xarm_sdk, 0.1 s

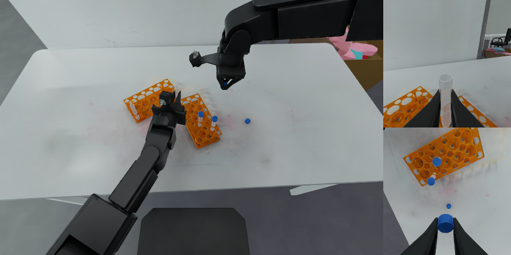R 589 -81 241, 3 -1 -100, 100 -3 3, 20. L 590 66 191, 97 -23 2, -23 -97 -1, 13. Base. Camera 221 24 623, 49 -1 -87, 0 -100 1
right.set_servo_cartesian([588.6, -80.8, 240.9, 178.0, 0.3, 88.1])
right.set_gripper_position(170)
left.set_servo_cartesian([589.8, 66.1, 191.5, -18.2, -88.9, -175.3])
left.set_gripper_position(107)
base.move(0.0, 0.0, 0.0)

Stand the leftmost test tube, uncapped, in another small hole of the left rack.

right.set_servo_cartesian([589.7, -95.0, 233.1, 178.3, 0.5, 85.0])
right.set_gripper_position(0)
left.set_servo_cartesian([595.3, 79.0, 191.2, -11.0, -88.9, -178.4])
left.set_gripper_position(0)
